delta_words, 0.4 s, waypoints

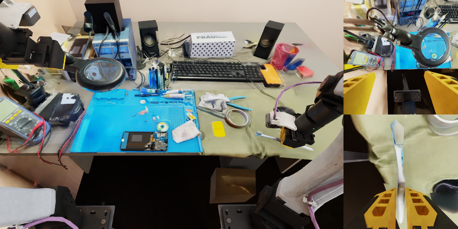R 376 521 303, -16 99 5, 30 1 95, 13. L -308 244 339, -1 89 46, 100 1 -1, 93. Camera 560, 0 78 62, 100 0 0

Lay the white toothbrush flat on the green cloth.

R left 2 up 2 near 1 tipaway 0 close 13
